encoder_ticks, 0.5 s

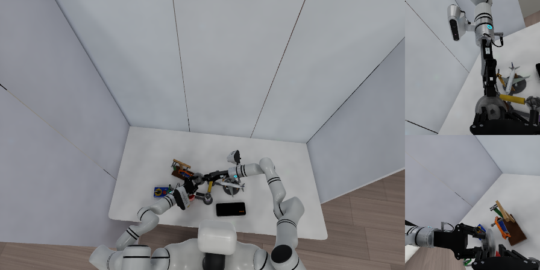R joints 48 103 -99 -40 -75 -76 132, 375 20 186, -3 88 -47, 64 -34 -68, 27. L joints 2 -97 122 111 135 27 -124, 359 67 181, 61 -61 -50, -77 -31 -56, 30. Camera 27 21 1349, 46 1 -89, 1 -100 -1
2594,3221,922,1598,1194,1178,3555,27,2070,941,3439,3309,3587,2359,633,30

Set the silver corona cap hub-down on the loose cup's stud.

2602,3236,920,1611,1190,1189,3548,25,2070,941,3439,3309,3587,2359,633,0
